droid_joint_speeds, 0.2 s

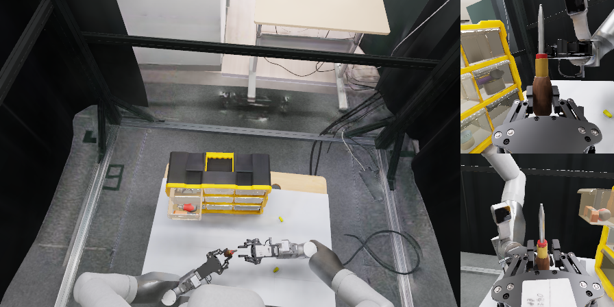R joints 39 45 -87 -76 73 -50 68, 284 -32 215, -17 95 26, 98 15 9, 24. L joints -30 44 109 -88 9 -51 59, 275 25 162, 59 -75 31, -72 -66 -22, 24. Camera 56 15 1346, 48 3 -87, 10 -99 2

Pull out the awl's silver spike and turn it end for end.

[0.01, -0.04, -0.01, -0.04, -0.09, 0.02, -0.14, 0.66, 0.01, 0.00, -0.01, 0.00, 0.00, 0.00, -0.01, 1.00]
